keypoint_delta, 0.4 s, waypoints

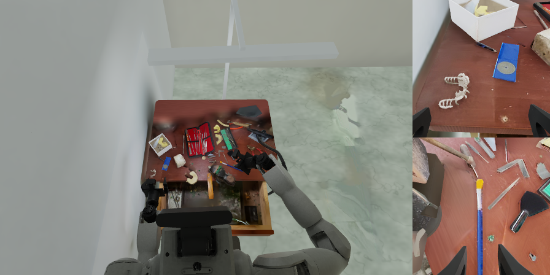R 158 1144 442, -53 80 26, 43 -1 90, 28. L -284 1182 367, -2 38 93, 100 -2 3, 89. Camera 1210, -1 88 47, 100 1 0

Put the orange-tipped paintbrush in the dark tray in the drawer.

R472537506498499497502499505 L501498501500500499500500499
